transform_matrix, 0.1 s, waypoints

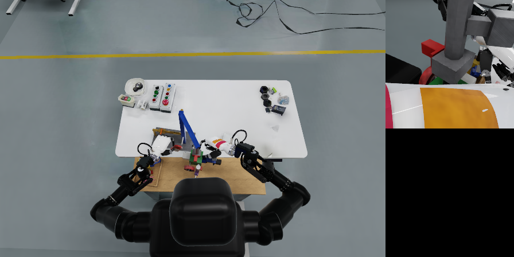R 343 -26 233, -38 84 -38, 88 46 13, 33, tips -71 110 181, -80 171 201, -69 120 144, -87 119 134, -108 124 126. L 411 125 121, 5 -68 -73, 99 -7 13, 9, tips -1 147 168, 5 183 182, 17 144 132, 32 153 122, 53 161 116. Camera -15 8 1237, 44 1 -90, 1 -100 -1
right matrix: -0.279 0.880 -0.385 0.343 0.281 0.458 0.843 -0.026 0.918 0.127 -0.375 0.233; gripper: 0.033; thumb: -0.071 0.110 0.181; index: -0.080 0.171 0.201; middle: -0.069 0.120 0.144; ring: -0.087 0.119 0.134; little: -0.108 0.124 0.126
left matrix: 0.140 0.989 0.049 0.411 0.727 -0.069 -0.683 0.125 -0.672 0.131 -0.729 0.121; gripper: 0.009; thumb: -0.001 0.147 0.168; index: 0.005 0.183 0.182; middle: 0.017 0.144 0.132; ring: 0.032 0.153 0.122; little: 0.053 0.161 0.116

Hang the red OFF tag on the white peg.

right matrix: -0.277 0.881 -0.383 0.342 0.281 0.455 0.845 -0.026 0.919 0.126 -0.374 0.232; gripper: 0.037; thumb: -0.071 0.111 0.181; index: -0.080 0.170 0.200
left matrix: 0.127 0.990 0.060 0.414 0.750 -0.056 -0.659 0.121 -0.649 0.129 -0.750 0.113; gripper: 0.000
